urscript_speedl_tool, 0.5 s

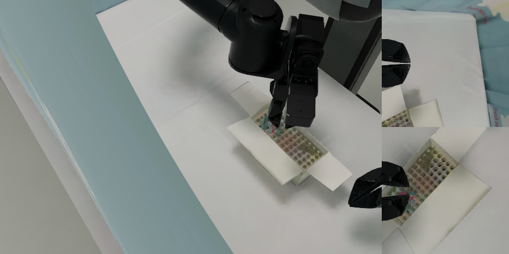R 200 799 496, 1 100 -3, -99 1 16, 13. L 300 745 293, -60 76 -23, -36 0 93, 0. Camera 894, 0 85 52, 100 0 0

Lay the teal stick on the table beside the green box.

speedl(in_tool([0.003, 0.002, 0.037, -0.01, 0.00, 0.00]), a=5) # right
rq_move(219) # right
speedl(in_tool([0.000, 0.000, 0.000, 0.00, 0.00, 0.00]), a=5) # left
rq_move(255) # left
